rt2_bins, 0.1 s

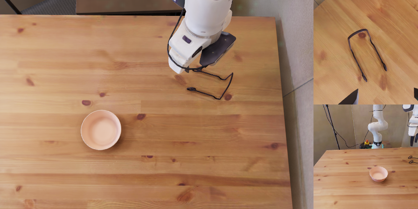R 499 211 180, 5 6 -100, 70 -71 -1, 84. Camera 815 85 954, -23 0 -97, 4 100 -1

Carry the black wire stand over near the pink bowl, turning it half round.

0 132 138 128 126 128 138 0
